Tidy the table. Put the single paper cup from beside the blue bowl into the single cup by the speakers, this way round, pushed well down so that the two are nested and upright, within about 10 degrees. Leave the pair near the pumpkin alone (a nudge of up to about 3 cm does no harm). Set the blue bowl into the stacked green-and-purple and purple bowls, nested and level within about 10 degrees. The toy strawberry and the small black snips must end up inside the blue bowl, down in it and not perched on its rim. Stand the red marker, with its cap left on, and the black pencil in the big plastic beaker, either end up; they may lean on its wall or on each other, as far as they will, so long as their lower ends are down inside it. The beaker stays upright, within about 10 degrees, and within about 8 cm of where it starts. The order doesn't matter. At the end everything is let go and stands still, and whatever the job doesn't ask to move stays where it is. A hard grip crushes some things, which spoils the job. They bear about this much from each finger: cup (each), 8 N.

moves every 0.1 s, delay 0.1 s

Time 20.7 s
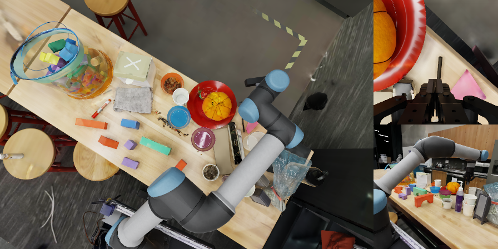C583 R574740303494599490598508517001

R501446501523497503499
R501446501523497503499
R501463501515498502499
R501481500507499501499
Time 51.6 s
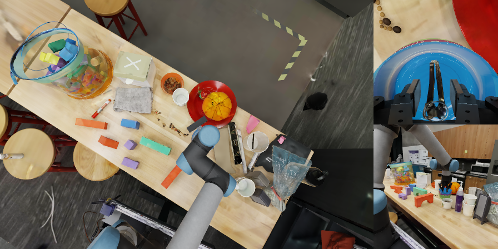C583 R522757267500600500583500556031

R500486500
R500463500
R500444501
R501444501
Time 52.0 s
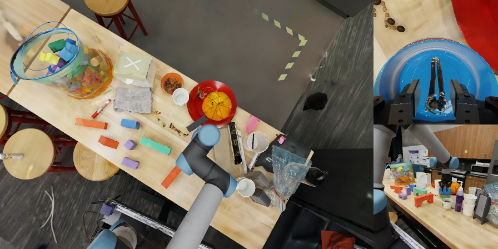C583 R521750267500600500583500556031

R501457501
R500469504500500500540
R500470509500500500540
R500480508500500500540
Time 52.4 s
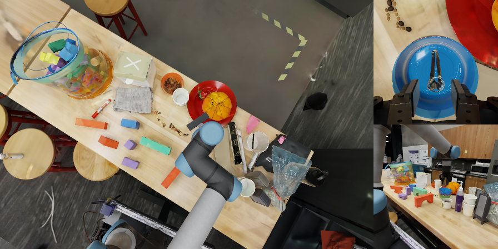C583 R522736268500600499583501556040

R500490504501500500531
R500497500501500500518
R500497500501500500505
R500497500
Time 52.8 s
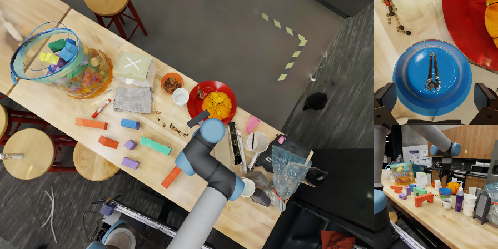C583 R522733270499600500583501556077

R500497500
R500498500
hold
hold
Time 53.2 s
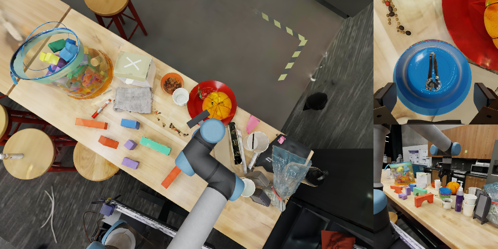C583 R522732270500600500583500556077

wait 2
R503500511500498499500
R508501542502495496500
R511506581504490494500
R508513611506487492500
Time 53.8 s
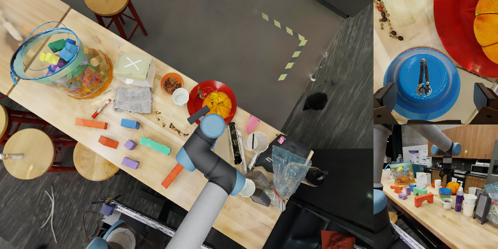C583 R523732278502600502580497559077

R499521618507486492500
R492524605507488492500
R490521572504492495500
R493513534501496498500
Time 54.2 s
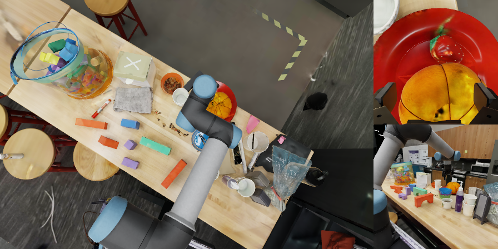C583 R524737317511599512569484570077

R497507509
R499505500
R499504500
R499504500
R499503500
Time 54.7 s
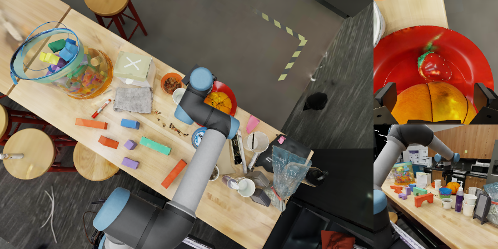C583 R523739322512599513568483572077

R500503500
R500502500
hold
hold
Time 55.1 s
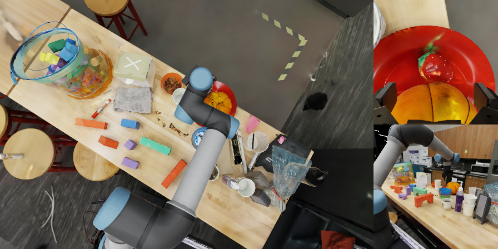C583 R523740322512599512568483572077

hold
R503515503496503500500
R510550507486508501500
R514581508478511500500
R512576505479510500500
R505541501489505499500
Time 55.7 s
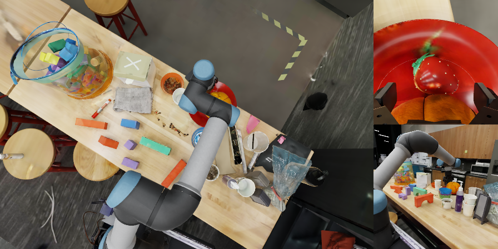C583 R526758324511599493574496567077

R501512500496502500500
hold
hold
hold
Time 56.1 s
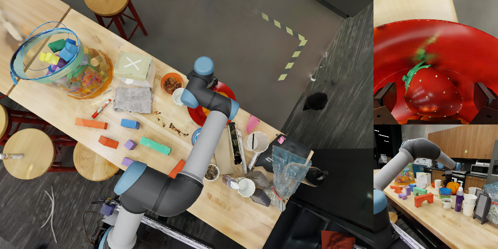C583 R527765324511598486576500565077

hold
R500500500500500500460
R500500500500500500460
R500500500500500500460
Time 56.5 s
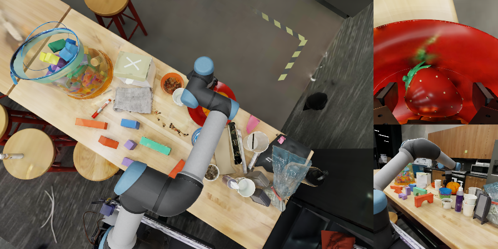C583 R527765324511598486576500565066

R500500500500500500460
R500500500500500500460
R500500500500500500460
R500500500500500500460
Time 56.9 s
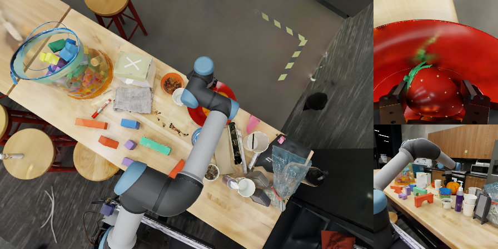C583 R527765324511598486576500565051

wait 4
R498493502
R497487505
R491467512
R487451517
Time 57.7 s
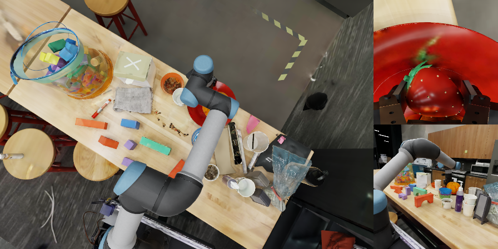C583 R526762325511598486576501565051

R485446508501492500490
R487452496501483500490
R485459482500477500490
R482459480500477500490
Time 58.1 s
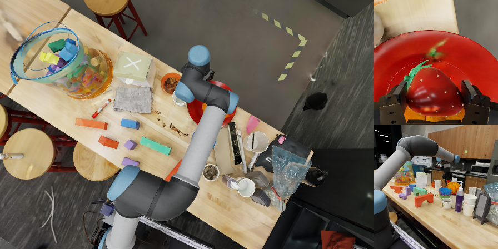C583 R521746327513598488567501574051

R487473485501486500490
R494486494501493500490
R500496500
R500496500
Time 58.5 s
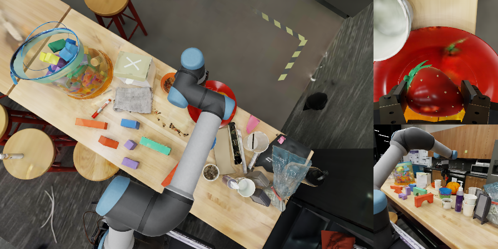C583 R517738322514598490554501584051

R500496500
R500496500
R500497500
hold
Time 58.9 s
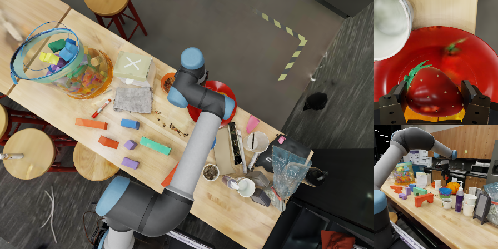C583 R517738322515598490554500584051

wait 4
R502499497
R505498488500499500490
R510497475500497500490
R514497460500495500490
R516498448500493500490
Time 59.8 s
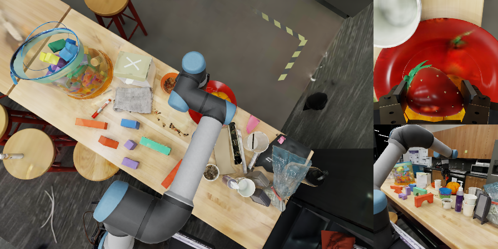C583 R519736317515598491552500585051

R514500438500492500490
R511502431500492500490
R507504428500492500490
R504506428500492500490
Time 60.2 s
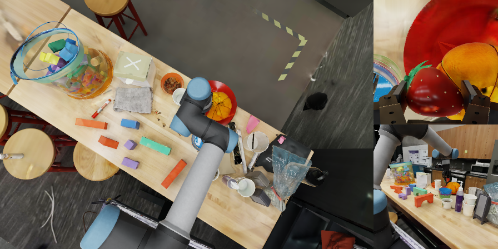C583 R523736294515598492543501590051

R500508433500492500490
R497509441500494500490
R496509454500495500490
R497507470
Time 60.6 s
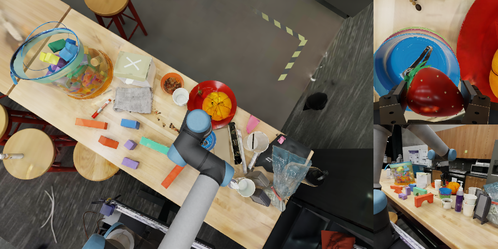C583 R523739271516598493535501594051

R499504486
R500502496
hold
hold
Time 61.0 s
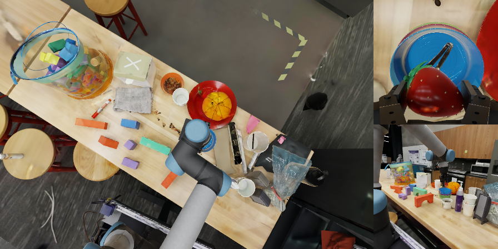C583 R522740266516598494533500594051

hold
R500515501
R500540501
R500550500
R499534499
R499512499
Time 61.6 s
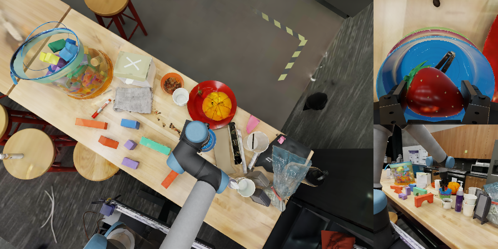C583 R522751266516598494533500594051

R499503499
R499503499
R500502500
hold
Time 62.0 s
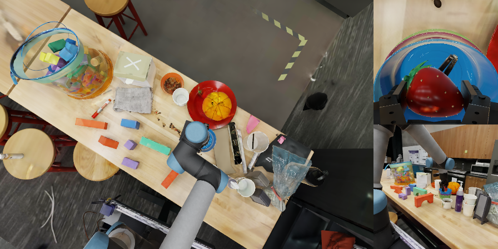C583 R522753266516598494533500594051

hold
hold
hold
R500500500500500500515
R500500500500500500515
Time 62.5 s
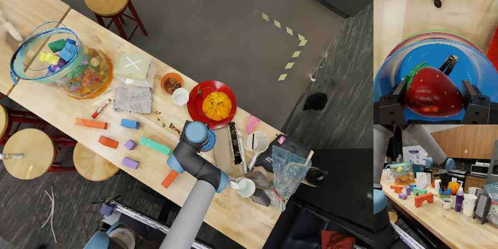C583 R522753266516598494533501594051

R500499500500500500515
R500499500500500500509
R499493500
R499486501
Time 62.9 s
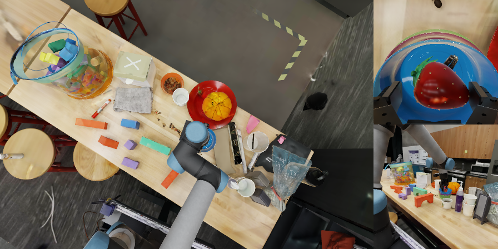C583 R522753266516599494533501594066

R498470501
R497458502
R493458503
R490465504
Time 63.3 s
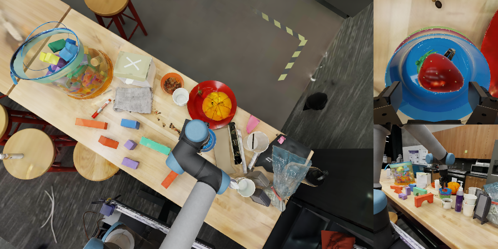C583 R521743266516599493533501594066

R486473506501492503464
R483474507501485506464
R488483505501487505466
R495490502501494502482
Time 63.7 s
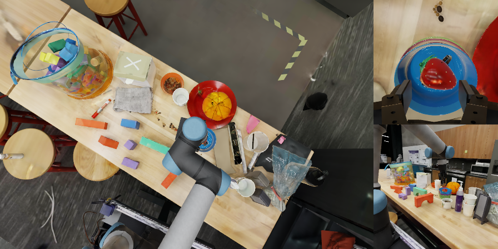C583 R517735268512599495523502597040

R500496500
R500496500
R500497500
R500497500
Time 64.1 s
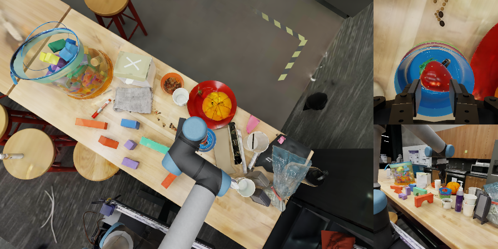C583 R516734268511599496520502598030

R500498500
hold
hold
hold
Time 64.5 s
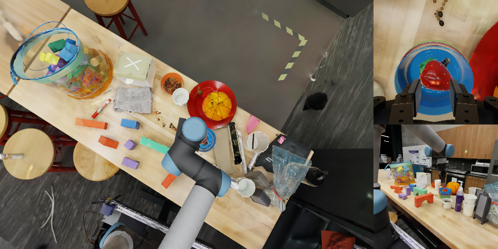C583 R516733268511599496520501598030

hold
R490501509500497501500
R463506535500487505500
R422514568500474511500
R377524592500462516500
R407519563500473512500
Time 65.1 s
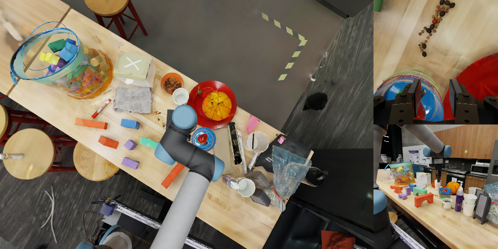C583 R499735284504600498500502600030

R383524560500469513500
R354529555499464515500
R369526548499468513500
R368527529499470513500
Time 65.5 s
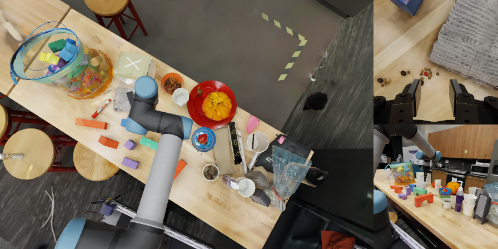C583 R452743307487599497458497591030

R365528516498470513500
R381525513499474511500
R409520501498481509500
R441515497499488506500
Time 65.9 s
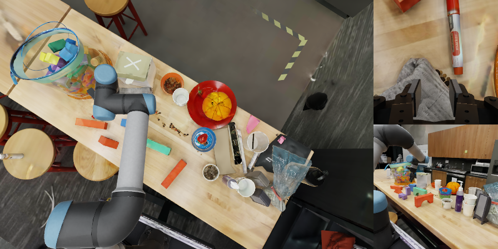C583 R410751314475596490432490573030

R449512498499490505500
R487507498
R499504500
R499504500
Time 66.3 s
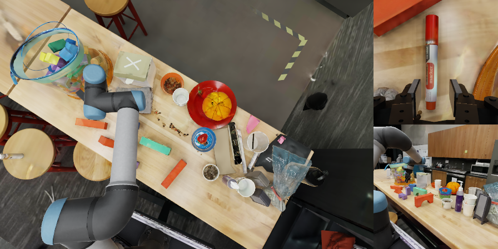C583 R397754313472595487426487566030

R499504500
R500503499
R500502500
hold
hold
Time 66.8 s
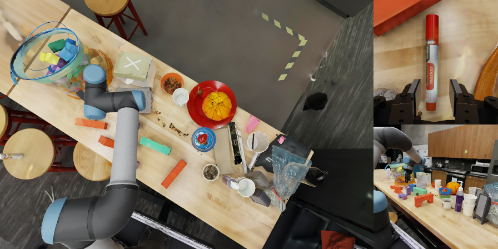C583 R397755313472595486426488566030

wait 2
R498512499
R494533497
R493542496
R495528497
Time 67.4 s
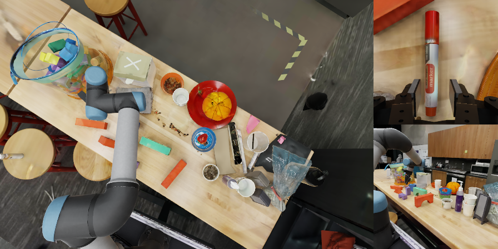C583 R396761313472595486426487566030

R498509499
hold
hold
hold
R500501500500500500470
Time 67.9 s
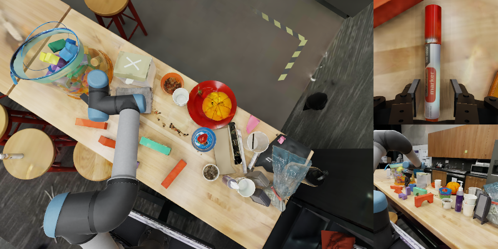C583 R395766312472595486426488566030

R500501500500500500470
R500501500500500500473
R500499499500500500485
R500499500500500500485
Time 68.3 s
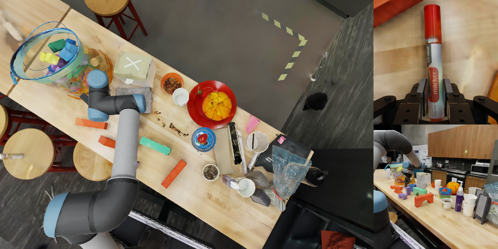C583 R395766313472595486426488566016

R500500500500500500485
R500500500
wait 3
R500492499
R500485499
R500471500
R500460501
R506446493501506494490
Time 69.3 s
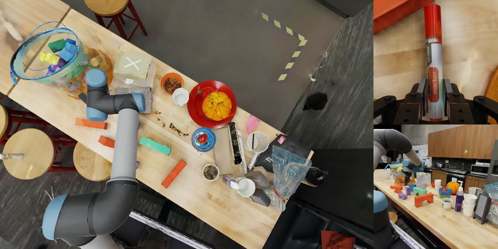C583 R395761312472595485426488566016

R513438485501512488490
R521437473501516484490
R525441468502516484490
R528445462502516484490
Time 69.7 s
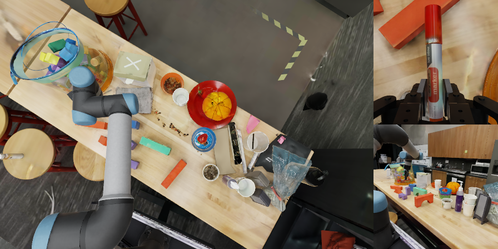C583 R400741306483598489435498576015

R528445463502517484490
R518463476501511490490
R508481489501505496490
R500496499
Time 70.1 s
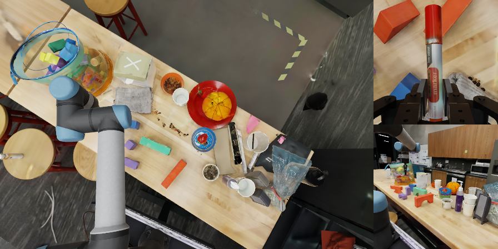C583 R408726295498600491449506586015

R500496500
R501496500
R501496500
R501497500
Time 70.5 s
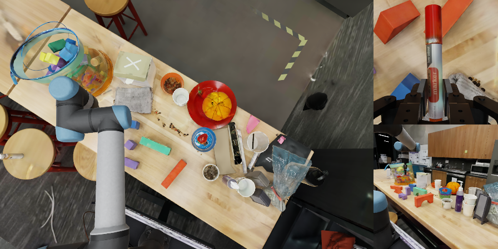C583 R407726295498600492449506586015

R501498501
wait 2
R513499505501502498490
R547500516502507494490
R598501529504515487490
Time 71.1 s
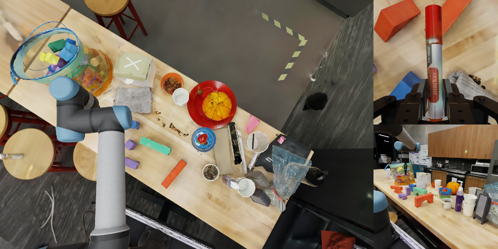C583 R411725296499600492451506587015

R650501534506522481490
R611502522504517485490
R635500512504520482490
R667495498503526478490
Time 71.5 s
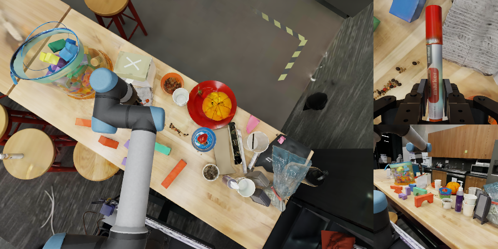C583 R453724305517598497472508596015

R649496496503523481490
R652491478501524480490
R666486457500527477490
R647487459500524479490
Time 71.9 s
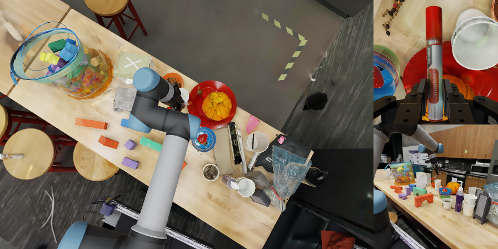C583 R508721301540591492503508600015

R633485444498524480490
R627483431497524480490
R612484438497522483490
R585487441497518486490
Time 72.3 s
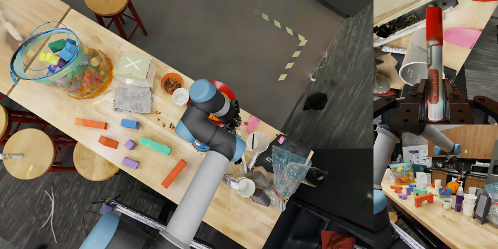C583 R561713279558577474537504593015

R567489447497515489490
R567489445497515489490
R529498475498507495490
R507504494
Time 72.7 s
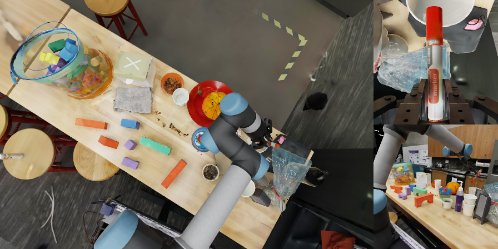C583 R584707260563567461553500585015

R500506501
R500506501
R500506501
R500504500
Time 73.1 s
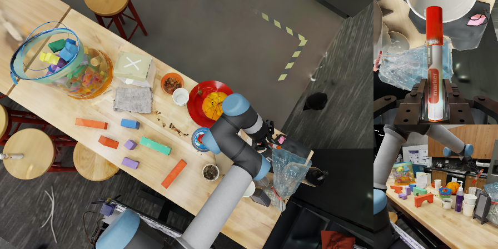C583 R585707260563567460554500584015

R500502500
hold
hold
hold
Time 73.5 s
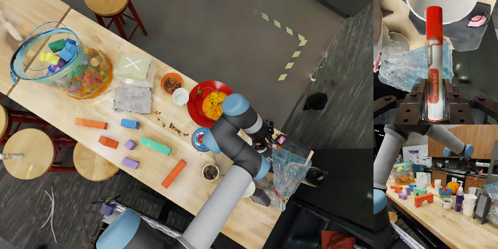C583 R585708260563567460554500584015

hold
R501521502
R502565503
R501603501
R498596498
R498552497
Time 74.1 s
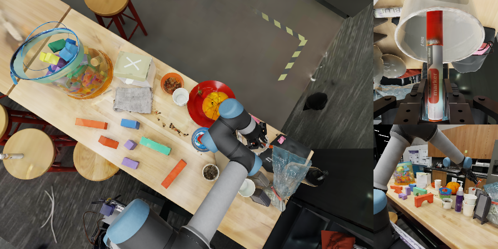C583 R585731260563567460554500584015

R499515499
hold
hold
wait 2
R500499500500500500517
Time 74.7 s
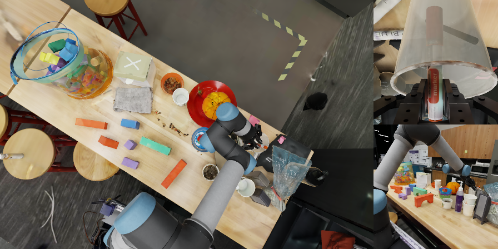C583 R585740260563567460554500584015

R500499500500500500517
R500499500500500500517
R500498500500500500507
R497492501
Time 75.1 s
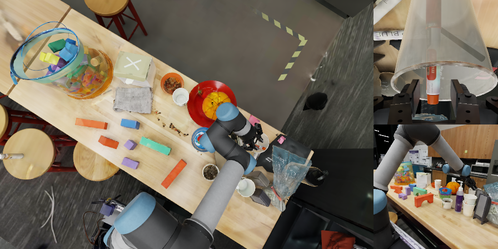C583 R585740260563567460554500584032

R495485503
R489470507
R486460510
R481448512
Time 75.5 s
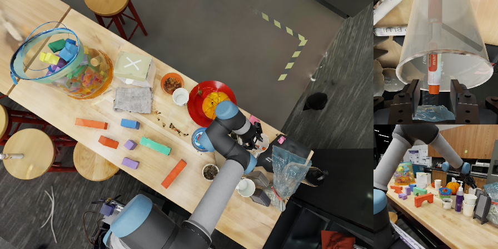C583 R582734261562567459554501584032

R480443513
R478438514501500499540
R479438514501500499540
R486459509501500500540
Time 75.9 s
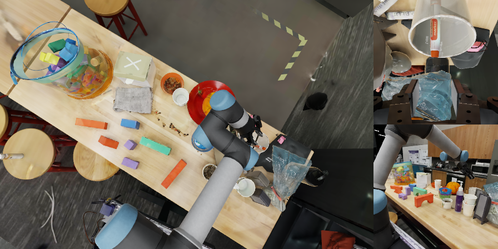C583 R575715266562567459554501584040

R494480504501500500538
R499497500501500500525
R500496500501500499513
R500497500
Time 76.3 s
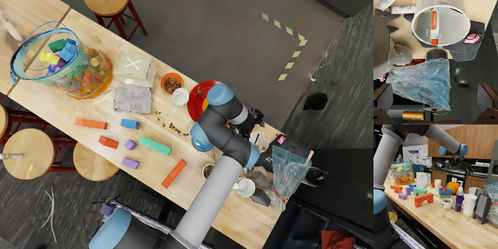C583 R573709268562567460554501584084

R499497500
R499498500
hold
hold
